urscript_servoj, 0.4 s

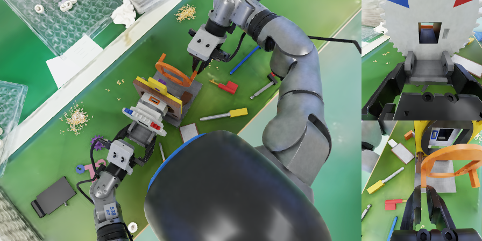R joints -48 -57 43 45 27 -34 91, 246 -193 110, -18 64 -74, 96 28 1, 8. L joints -16 36 -31 13 -20 -13 -43, 233 14 60, 27 -92 -28, -96 -28 0, 65. Camera 91 14 765, 14 -13 -98, -69 -72 0
servoj([-0.8341, -0.9956, 0.7489, 0.7890, 0.4739, -0.5945, 1.5800]) # right
rq_move(230) # right
servoj([-0.2864, 0.6252, -0.5374, 0.2251, -0.3453, -0.2307, -0.7434]) # left
rq_move(53) # left

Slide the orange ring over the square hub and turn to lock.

servoj([-0.8522, -1.0273, 0.8673, 0.7401, 0.5639, -0.5651, 1.5285]) # right
rq_move(255) # right
rq_move(179) # left
